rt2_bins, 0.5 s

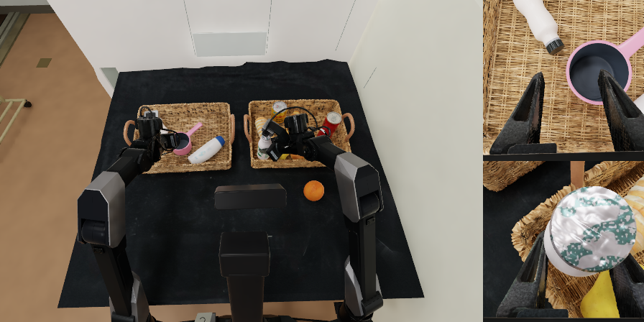R 503 -99 97, 43 57 -70, 80 -61 0, 49. L 539 265 134, 72 6 -69, 8 -100 0, 50. Camera 50 9 884, 45 -2 -89, -5 -100 -1

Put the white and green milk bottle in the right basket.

0 129 129 121 128 128 128 237 128 128 128 128 128 128 119
